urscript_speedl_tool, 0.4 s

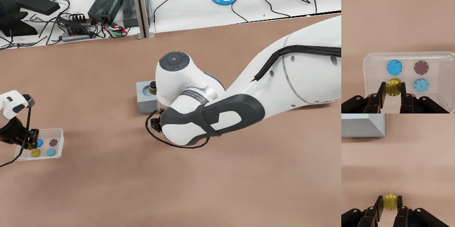R -30 759 386, -6 100 -1, 99 6 14, 28. L -511 750 346, 0 100 0, 100 0 3, 28. Camera 799, -4 85 52, 100 4 0

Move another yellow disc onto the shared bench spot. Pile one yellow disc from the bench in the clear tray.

speedl(in_tool([0.000, 0.000, 0.020, 0.00, 0.00, 0.01]), a=5) # right
rq_move(172) # right
speedl(in_tool([0.001, 0.000, 0.023, 0.00, 0.00, 0.00]), a=5) # left
rq_move(231) # left
